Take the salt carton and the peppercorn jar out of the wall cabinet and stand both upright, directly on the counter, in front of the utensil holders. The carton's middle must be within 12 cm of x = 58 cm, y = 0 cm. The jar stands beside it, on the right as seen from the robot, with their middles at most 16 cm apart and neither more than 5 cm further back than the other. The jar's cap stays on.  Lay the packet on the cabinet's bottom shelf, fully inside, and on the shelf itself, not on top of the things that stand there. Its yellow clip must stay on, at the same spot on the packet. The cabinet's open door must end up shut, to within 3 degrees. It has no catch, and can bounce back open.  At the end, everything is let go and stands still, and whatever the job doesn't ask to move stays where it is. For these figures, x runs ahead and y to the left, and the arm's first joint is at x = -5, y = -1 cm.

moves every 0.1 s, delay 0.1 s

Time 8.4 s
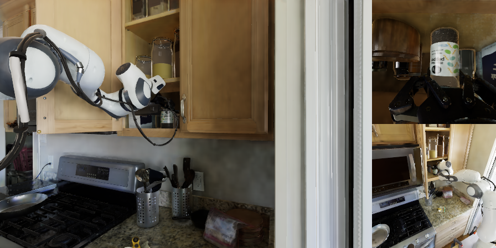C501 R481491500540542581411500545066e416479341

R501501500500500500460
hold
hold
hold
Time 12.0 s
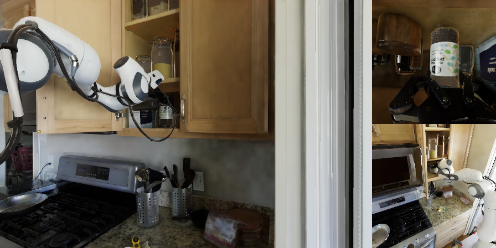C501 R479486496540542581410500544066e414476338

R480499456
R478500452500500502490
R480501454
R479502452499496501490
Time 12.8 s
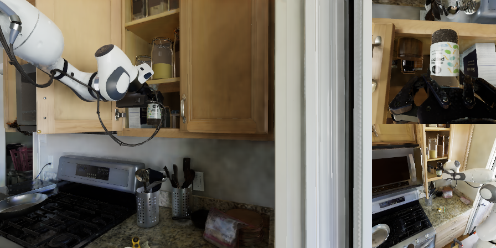C501 R468486474532545583407499537066e401464317

R488512455498492499490
R492519460497492499490
R494525465497492500490
R496524472498493500490
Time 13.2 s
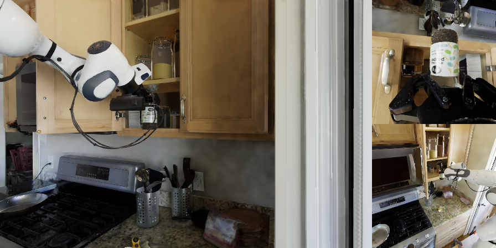C501 R465491462526547584405500530066e393461309

R500528478499493501490
R503531483499493501490
R505534485499492501490
R504522491500494500490
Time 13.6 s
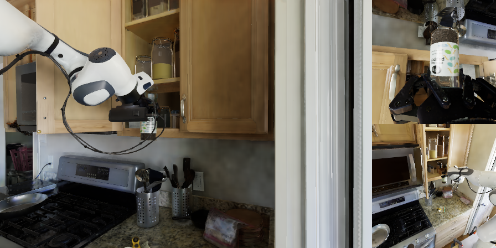C501 R465504453520550585403500523066e392461305

R505522493500494500490
R505524495501494500490
R506531495501493501490
R506524498501495501490
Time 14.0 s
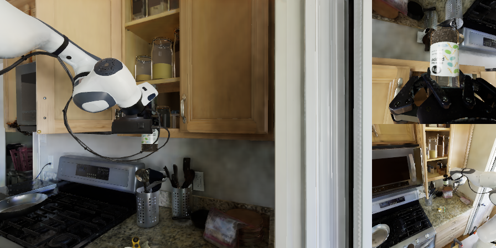C501 R467514448515551585402501517066e393461304

R509526499500495500490
R509528501501495500490
R511533501501495500490
R510525502501496501490
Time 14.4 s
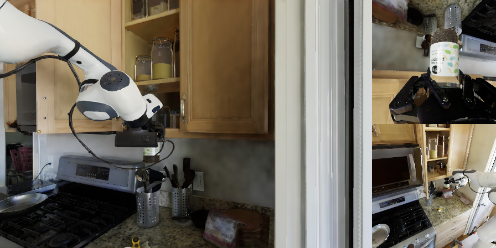C501 R470525445512551585401501513066e395461305

R511527504501497501490
R512529505502497500490
R514534505502497500490
R512526505502497500490
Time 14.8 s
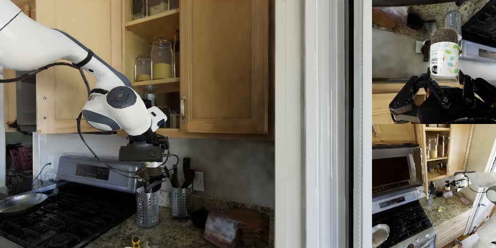C501 R472535443509552585401500510066e398462308

R515528506502498500490
R516529507503498500490
R518534507504499500490
R517526508503499500490
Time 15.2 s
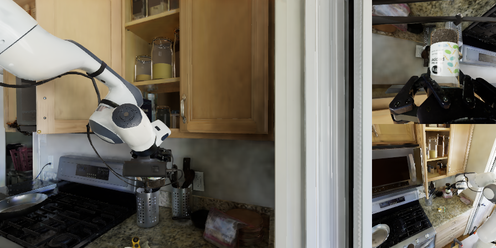C501 R475547442508551586400500509066e401463313

R519529508
R520530509503499500490
R522533510504500500490
R521525511504500499490
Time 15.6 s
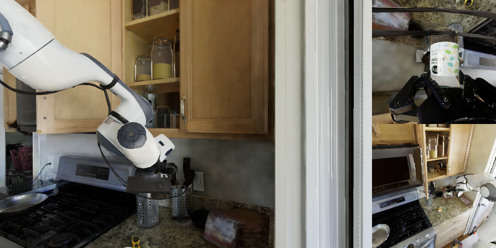C501 R478558441507551586400500508066e405465317

R523528511504500499490
R524529513504500499490
R526534513504500499490
R524526513504500499490
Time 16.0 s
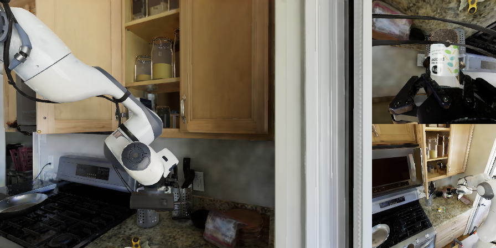C501 R481569440507549587400499508066e410467322

R525529513503500499490
R526531513504500499490
R527536513504500499490
R524529513503500499490
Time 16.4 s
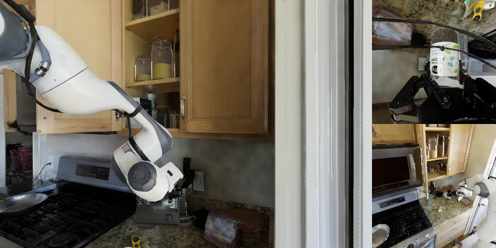C501 R484579439507548588400499508066e415471328

R525532512503500499490
R525534513504500499490
R527538512504500499490
R524531511503500499490
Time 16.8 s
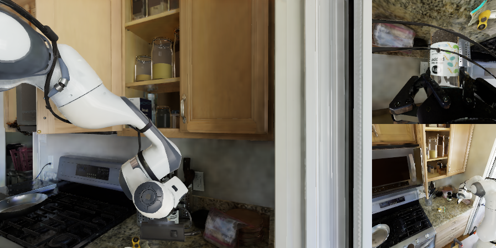C501 R488590439507546588400499508066e421476333

R525534511503500499490
R525535512503500499490
R526539512504500498490
R525543511503500498490
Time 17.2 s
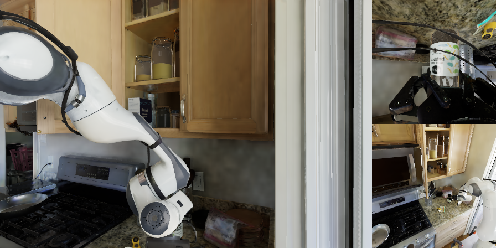C501 R492601439507545589400499508066e427482338

R525546510503500499490
R521541511
R518535511e512533524
R514525512e506527522
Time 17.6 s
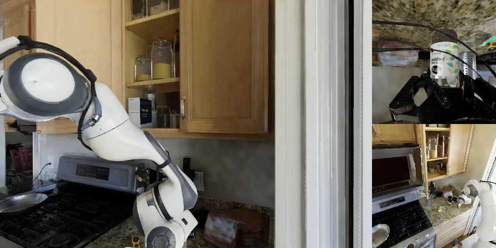C501 R496613439507544590400499509066e433490343

R511517512
R508509513
R506504513
R506503511
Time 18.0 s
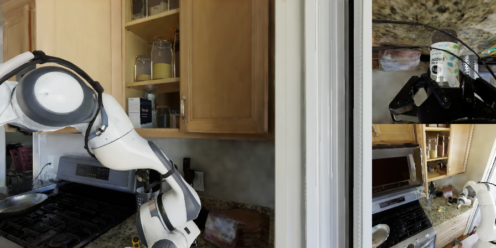C501 R498618439507543590400498509066e434495346

R506503510
R506503509500499498523
R506503509500499498523
R504503508500499499523
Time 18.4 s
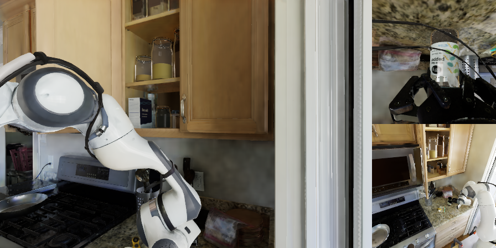C501 R498618440508543590400499509069e434495347

R503504506500499500516
R501505502500500501507
R500505499
R500503498
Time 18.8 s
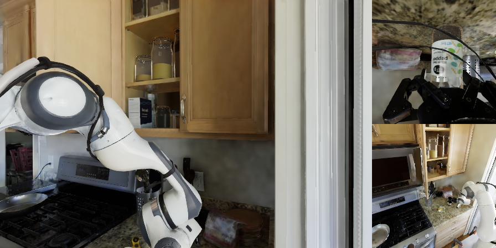C501 R499619442507542590400501508088e434497348

hold
hold
R500498500
R499498500
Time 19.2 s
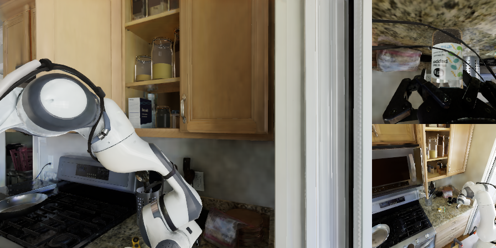C501 R499620442507542590400500508088e434497349

R499498500
R499498496
R498497492
R497496481
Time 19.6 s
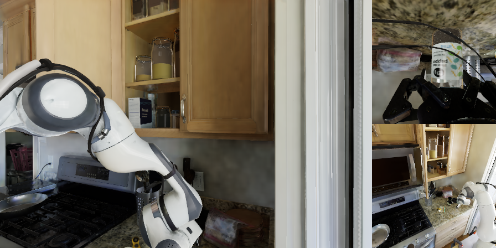C501 R499620442507542590400500508088e434497349

R495494469e493485492
R488492457500499500500e490479488
R481490450499497499500
R477489456498497499500
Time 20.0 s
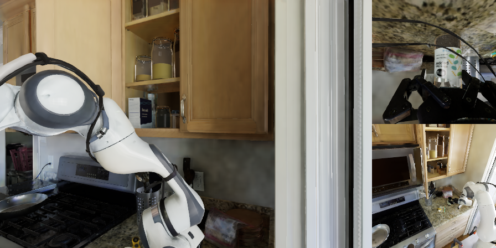C501 R500620435508542590400499509088e434496348

R464488462497492498500
R454487467496489498500
R457488475496489498500
R452490486496487497491e478478493
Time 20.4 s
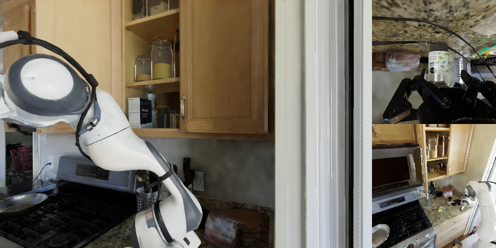C501 R496619426504544590400498506088e432491345

R448492495495485497491e476482498
R446495501495485497494
R446498509494485497494
R449500513494486498494
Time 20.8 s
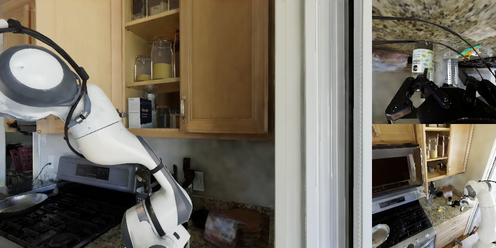C501 R482618426493547588400499493079e427487345

R452502515493487497494
R465501509494491498500
R468503514494492498494
R470504519495492498494
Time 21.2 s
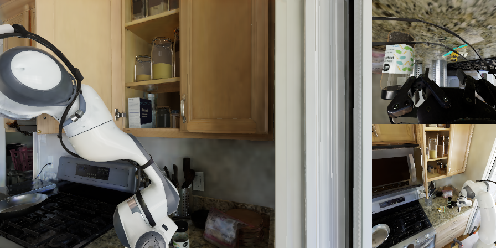C501 R469619432484551585402500482073e422487347

R468506526494492498494
R474506523494493498500e485504511
R474509525494493498493e484507514
R475512524494493498493
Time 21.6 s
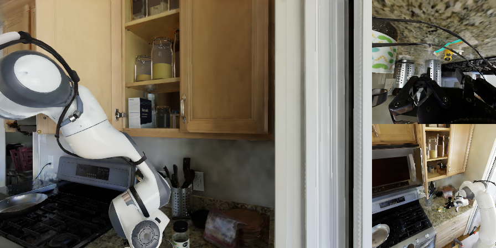C501 R460619439479553582403500476066e418487350

R478514523494493498495
R482514520494494497500
R486513516494495497500
R489512513495495498500
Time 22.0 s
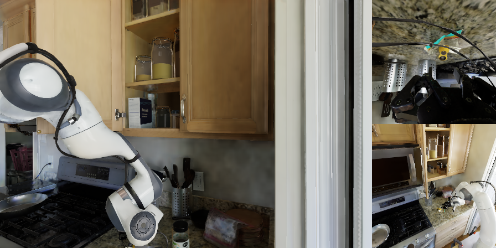C501 R453621447475556579405500470060e414489353

R491510510495496498500
R493509508496496498500
R494509507496497498500
R493508506496497498500
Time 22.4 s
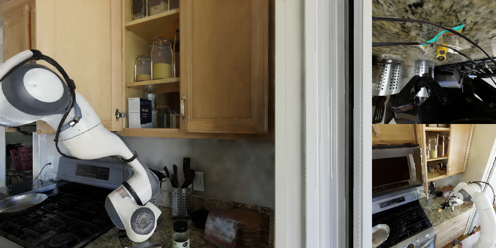C501 R450622450473557578405500467060e413491355

R493508506496497498500
R493508506496497498500
R494508504496497498500
R496507502497498498500
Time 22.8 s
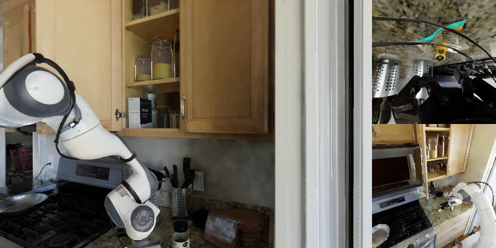C501 R448623453472558577406500466060e412492356

R498507500497498499500
R499506499497499499500
R500506499497499499500
R500505499497499498500
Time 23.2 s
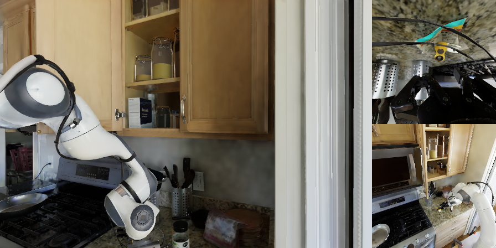C501 R447623453472558576406499465060e412492357

R500504499
R500503500
hold
hold
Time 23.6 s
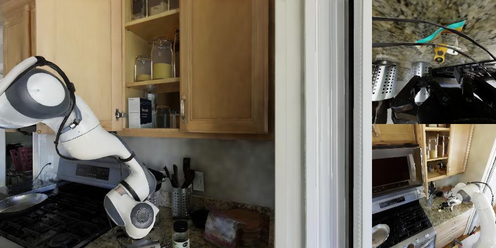C501 R447624453472561574407500464060e412492357

hold
hold
hold
hold
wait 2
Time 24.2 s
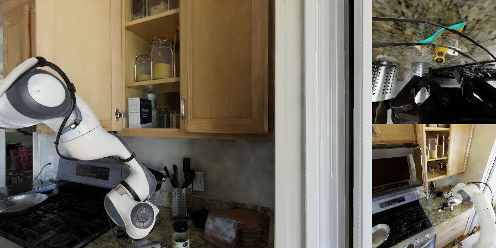C501 R447625453472561574406500465060e412492357

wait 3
R499503503
R499506505
R499515512
R499524518
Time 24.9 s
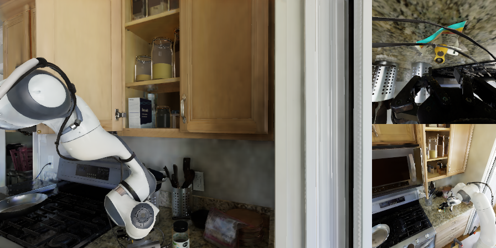C501 R447625454472561574407500464060e412493358

R499529520
R500531521
R502529517
R503525514
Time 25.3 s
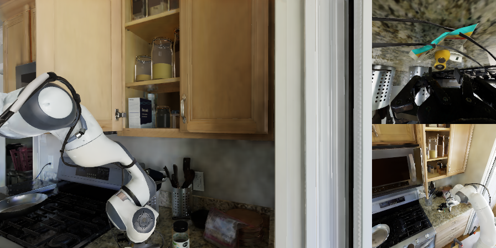C501 R445632458470561573407500463060e413499361

R504519511
R504514509
R504508507
R503504505
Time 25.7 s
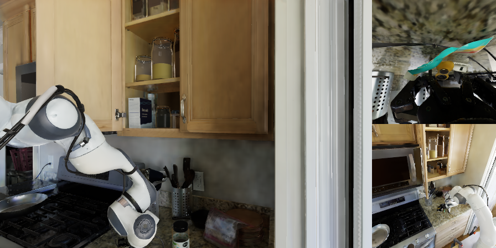C501 R445638460470561573407499463060e414504364

R503501504
R503500503
R503500502502502500460
R503501502502502500460
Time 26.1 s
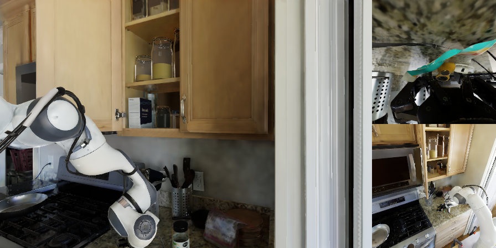C501 R446638461470561573407499463059e414505365

R502501501501501500460
R501501501501500499460
R500500501501499499462
R500500501501499499469
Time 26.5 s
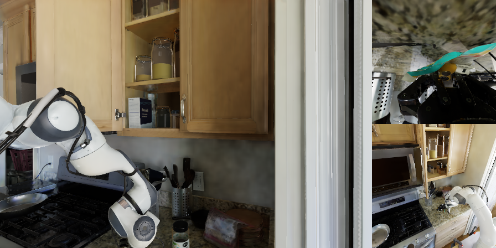C501 R446639461471561574406499465032e414505365

R500500500501499499469
R500500500501499499469
hold
hold
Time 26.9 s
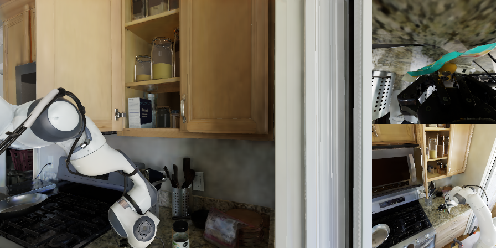C501 R446638461472560574407500464032e414505365

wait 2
R499494499
R500488498
R501472496
R501456494
R501450492
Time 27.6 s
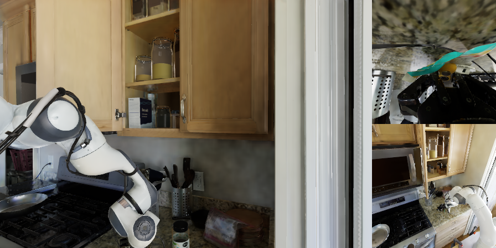C501 R447638461472560575407501464032e414505365

R498451488
R496464485497501502490
R494478484496501503490
R493489484496501503490
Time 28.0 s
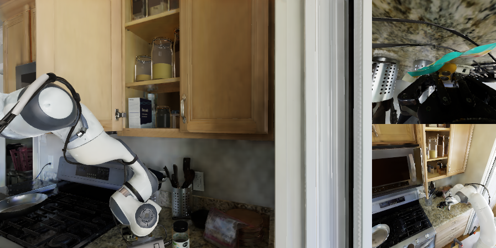C501 R449626463472558577407503464032e413498361

R493494486495500502490
R494495487496500502490
R494494489496500502490
R496493491497501502490
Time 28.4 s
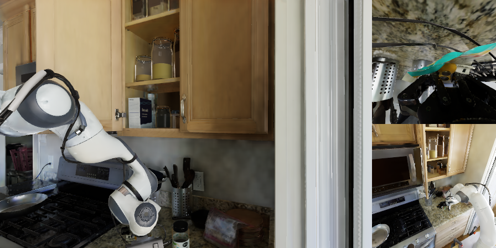C501 R448625461472559576407502464032e413497360

R497493494
R498495496
R498498498
hold
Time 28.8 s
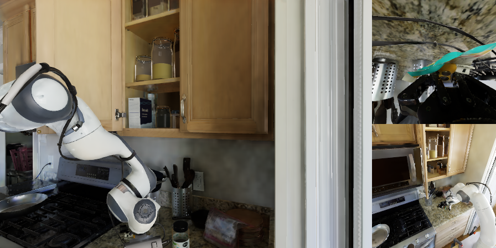C501 R447623459471560575407500464032e412494358

R500503501
R501503502
R502502502
R502502502
R502502502
R501502502
R501502502
R501502502
R501493502499500499490
R501483502
R501459502496501498490
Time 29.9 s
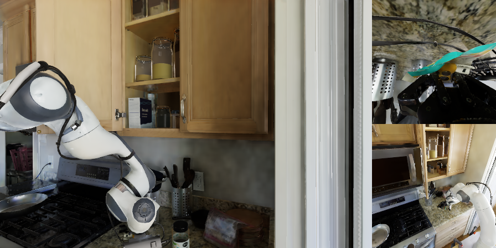C501 R447623458471560575407500464031e412494358

R500436502495502498490
R499417502494503498490
R496408499494504498490
R494407493493504498490
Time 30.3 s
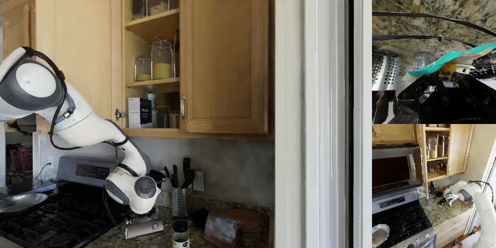C501 R449608461474566571406500466031e408486353

R492411488493504498490
R493415486493504499490
R493418486494505499490
R495420487495506500490
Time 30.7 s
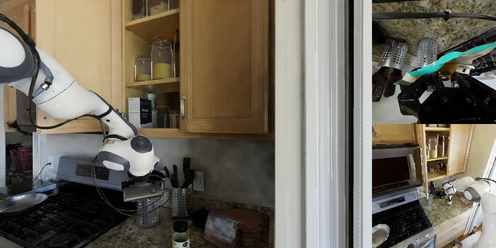C501 R449584462479571567405501469031e402476342

R495421488497506500490
R497421489499508501490
R498422490500509502490
R499422492502510502490
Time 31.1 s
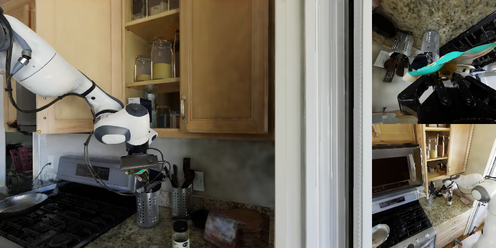C501 R450556462485574566403502476031e400468328

R500422494503510502490
R501421496504510502490
R502421499504510502490
R505425506505511501490
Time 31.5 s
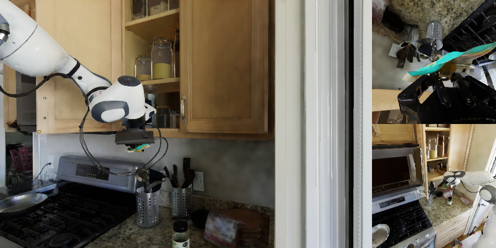C501 R451532461492572569401501487031e399464317

R507431513506512501490
R509442526508513501490
R511452537509514501490
R512467546508513500490
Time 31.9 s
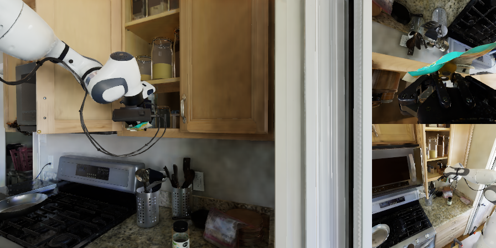C501 R453512463499567574400501498031e399462312

R514480552507512499490
R515489555507511499490
R516496557505509499490
R517499558505507499490
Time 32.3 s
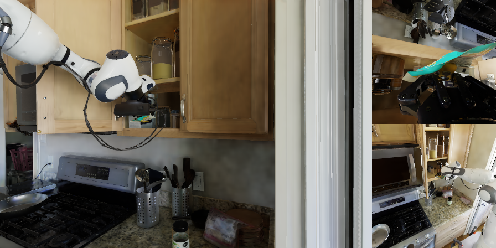C501 R457502476510559580401500513031e398465321

R516500556504505499490
R517502556503503499490
R519503556
R520504551
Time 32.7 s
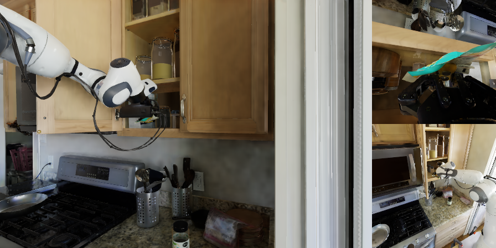C501 R460502490515556581402501518031e398471334

R519506552
R519507553e523544551
R515506544e522539542
R515507542
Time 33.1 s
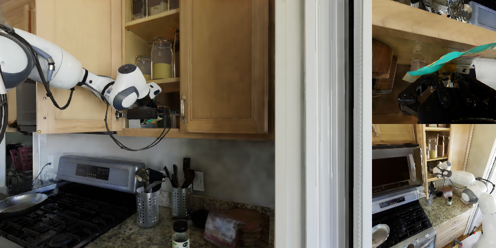C501 R463503501517556581402502519031e400478345

R516508540
R514509537
R513511534
R511515526
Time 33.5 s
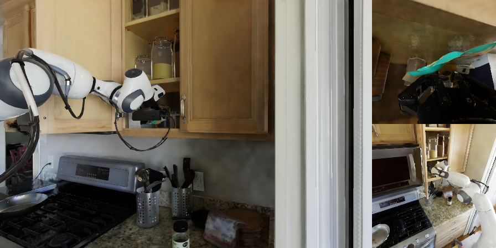C501 R466504511516555582402501519031e404487355

R510517519
R508516512
R506514507
R505509504
